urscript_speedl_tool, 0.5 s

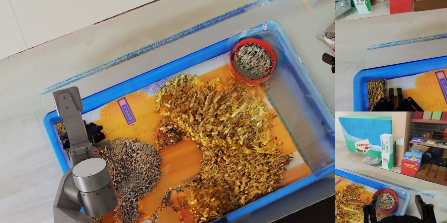R 322 836 438, -74 27 62, 64 2 77, 70. L -186 1028 343, -21 71 68, 96 0 29, 6. Camera 1091, 0 94 34, 100 0 0

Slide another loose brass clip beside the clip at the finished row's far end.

speedl(in_tool([0.000, 0.000, 0.000, 0.00, 0.00, 0.00]), a=5) # right
rq_move(0) # right
speedl(in_tool([-0.012, 0.003, 0.017, 0.00, 0.00, 0.00]), a=5) # left
rq_move(250) # left
